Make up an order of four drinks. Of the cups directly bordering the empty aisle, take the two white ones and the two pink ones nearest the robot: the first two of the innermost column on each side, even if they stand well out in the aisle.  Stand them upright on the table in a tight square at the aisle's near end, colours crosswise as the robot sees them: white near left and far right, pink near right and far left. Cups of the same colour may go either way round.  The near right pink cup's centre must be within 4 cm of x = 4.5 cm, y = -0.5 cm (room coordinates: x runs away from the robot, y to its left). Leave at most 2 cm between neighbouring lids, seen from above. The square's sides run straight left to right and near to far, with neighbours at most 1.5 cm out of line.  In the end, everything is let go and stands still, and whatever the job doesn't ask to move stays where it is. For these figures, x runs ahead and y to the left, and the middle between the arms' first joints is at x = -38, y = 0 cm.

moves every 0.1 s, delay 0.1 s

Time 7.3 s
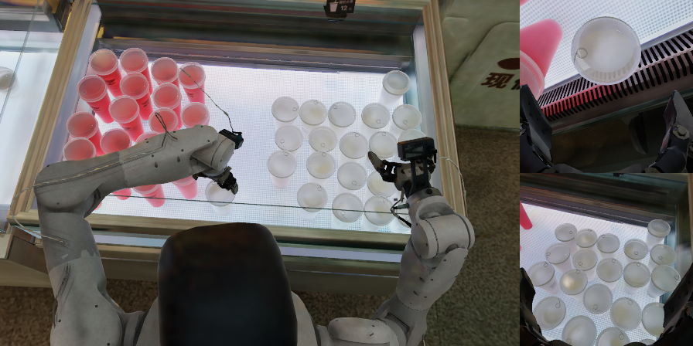C567 R574721362483525595598498518127e578771261 L466777360503600504587499450112e396699323

L470494542502502500500
L461499553503502499500
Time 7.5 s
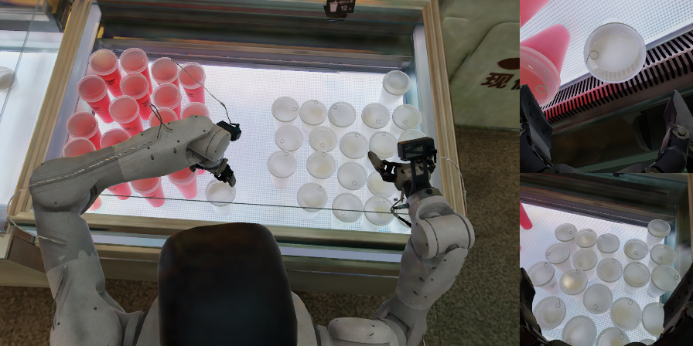C567 R574721362483525595598498518127e578771261 L463775365503600505586500448112e396697323

L457501558502501499500
L458502557502502499500
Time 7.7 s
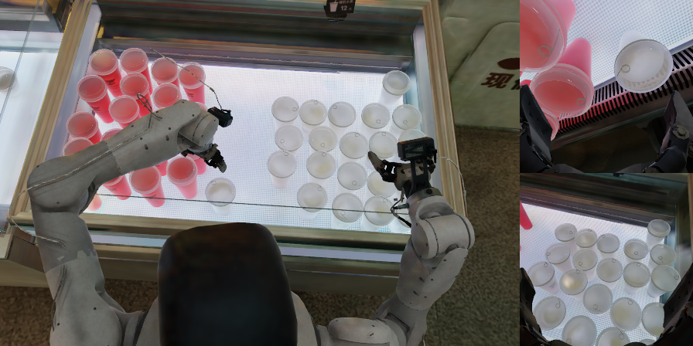C567 R574721362483525595598498518127e578771261 L456774377505600507584500446112e396697323

L467502543
L476502530501500500500
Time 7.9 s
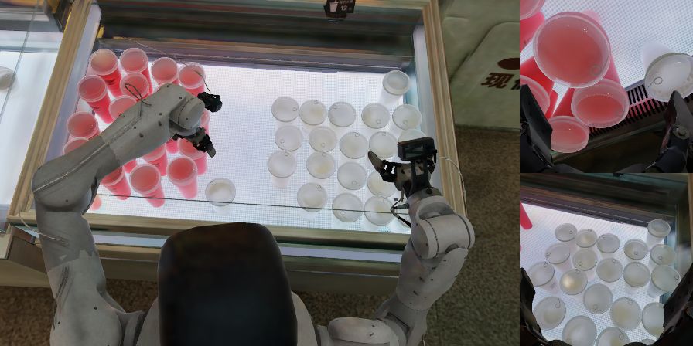C567 R574721362483525595598498518127e578771261 L449774388506599509583500444112e397698323

L488503514
L494503504e504497501
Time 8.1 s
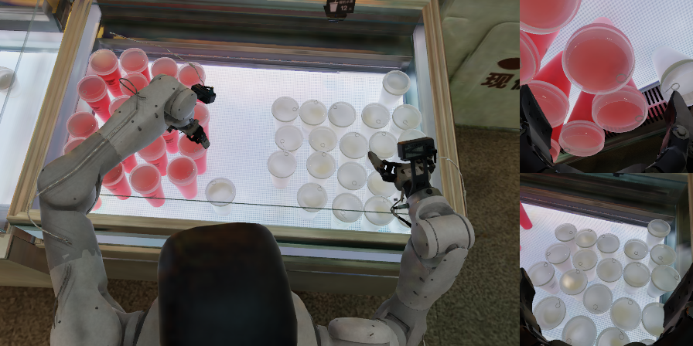C567 R574721362483525595598498518127e578771261 L445774394506599509583500444112e399698324

L499503499e502496501
L498501500
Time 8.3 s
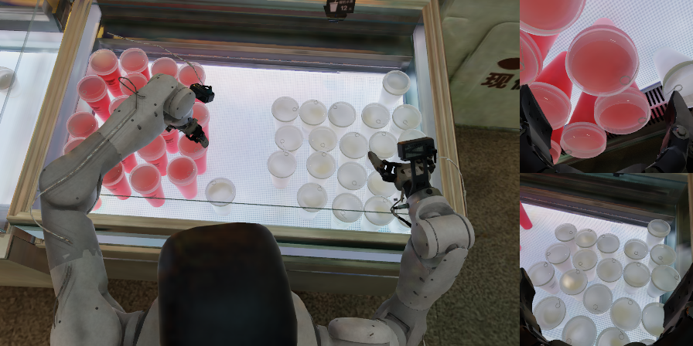C567 R574721362483525595598498518127e578771261 L445775394507599509583500444112e399698324

hold
hold
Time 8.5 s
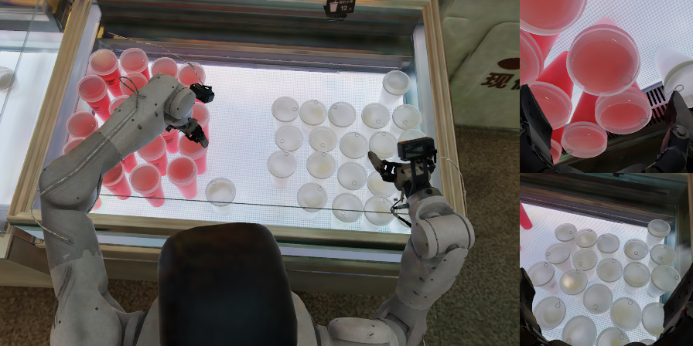C567 R574721362483525595598498518127e578771261 L445775394506599509583500444112e399698324

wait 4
L499506500
L499512501
L499525500
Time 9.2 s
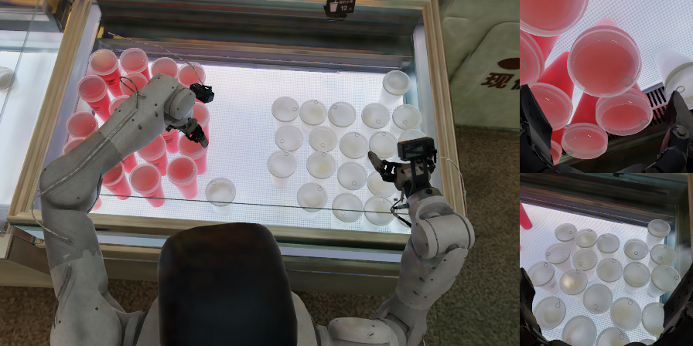C567 R574721362483525595598498518127e578771261 L445776395506599510583500444112e399698324

L499534500
L499539498
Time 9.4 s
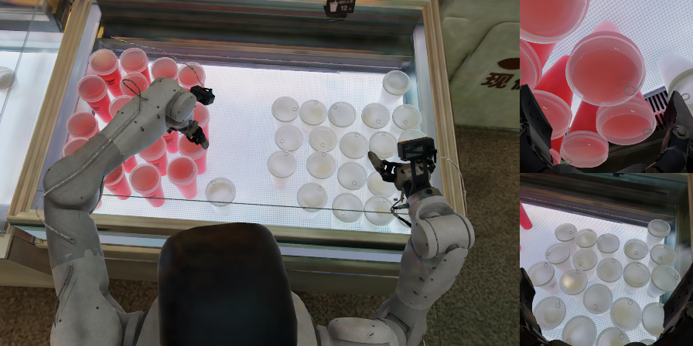C567 R574721362483525595598498518127e578771261 L445783395506599510583500444112e401701325

L499538498
L499530497
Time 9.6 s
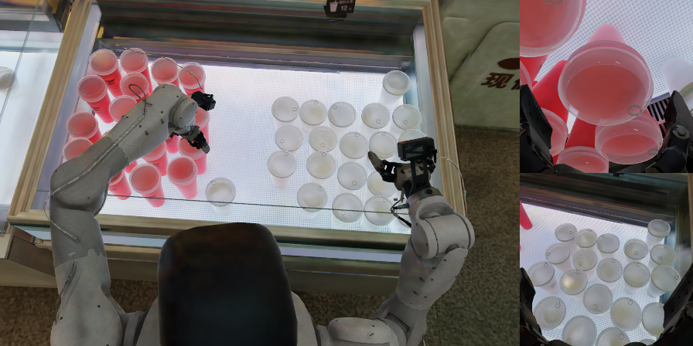C567 R574721362483525595598498518127e578771261 L445788395506599510583500444112e402704325

L499522497
L499512499499500500464
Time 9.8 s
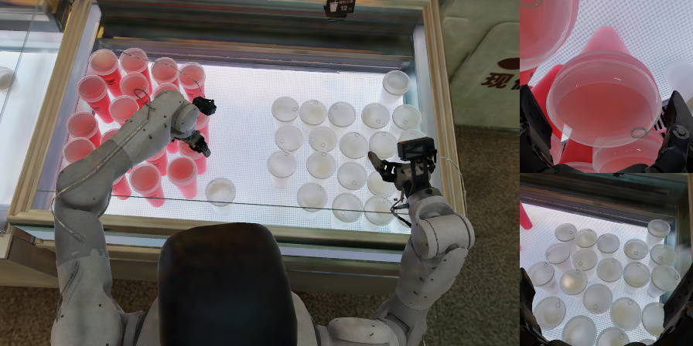C567 R574721362483525595598498518127e578771261 L445794395506599509583500444112e403707325

L499506499499500500464
L499502499499500500475
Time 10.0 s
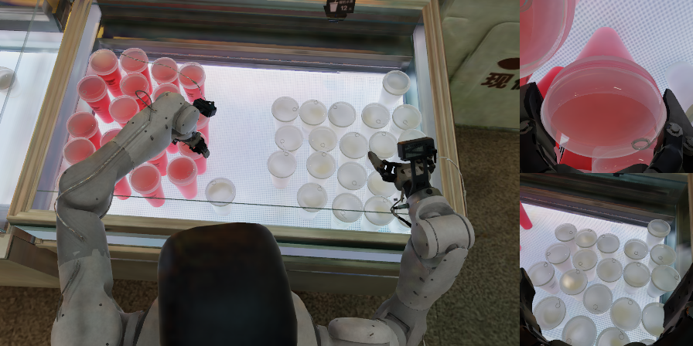C567 R574721362483525595598498518127e578771261 L445795395506599509583500444102e403708325

L499502498500500500475
L499494498500500500475
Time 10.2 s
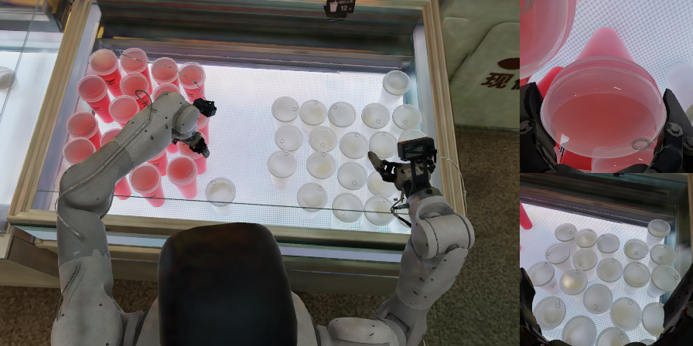C567 R574721362483525595598498518127e578771261 L445795395506599509583500444102e403708325

L499487499
L499475500
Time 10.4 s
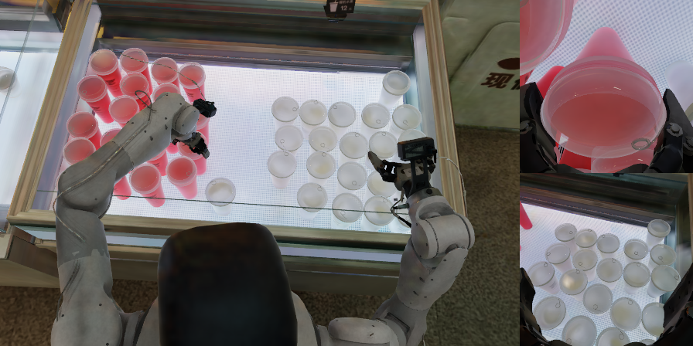C567 R574721362483525595598498518127e578771261 L445795394506599508583500444102e403707325

L500464503
L508466502
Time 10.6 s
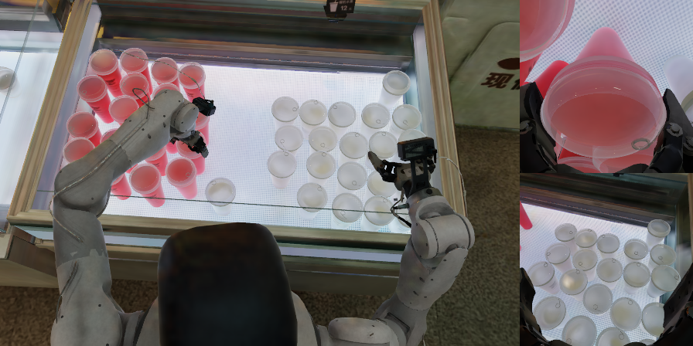C567 R574721362483525595598498518127e578771261 L444790394505600508583500444102e402705325

L516473500501502499490
L532485495500506499490
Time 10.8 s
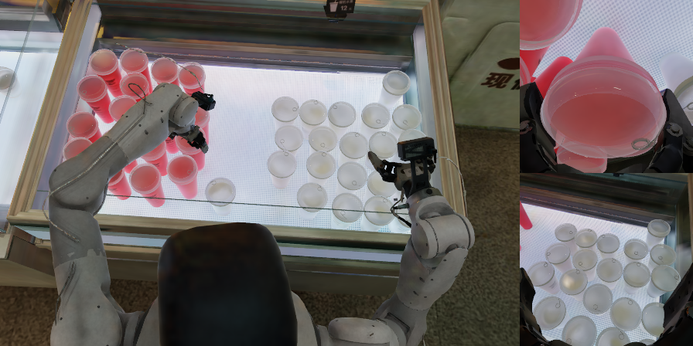C567 R574721362483525595598498518127e578771261 L446784394505600508583500444102e402702325

L545492494499509499490
L558495491499511499490
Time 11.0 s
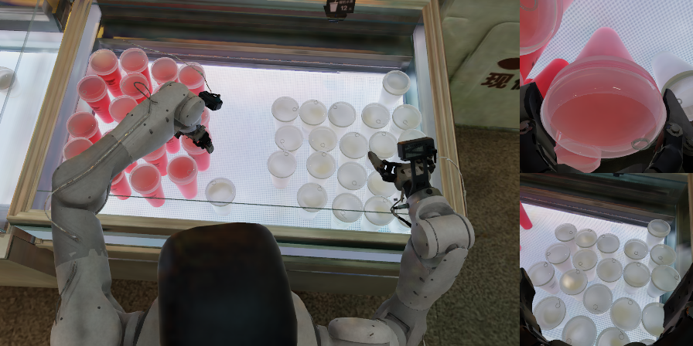C567 R574721362483525595598498518127e578771261 L452783392506600507580500440102e405701326

L562496491500511499490
L563497481499512499490
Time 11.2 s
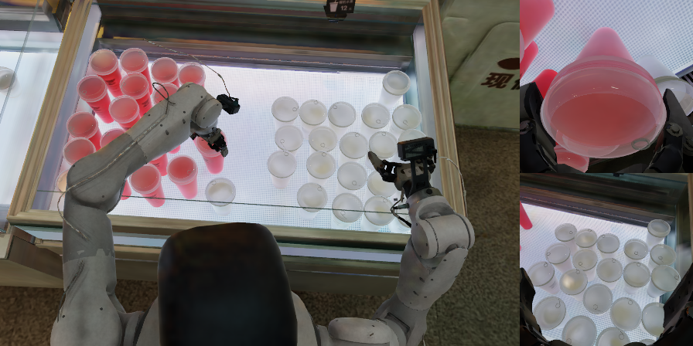C567 R574721362483525595598498518127e578771261 L464782390507600506575499434102e412702327

L562497472498513499490
L550497458498513499490
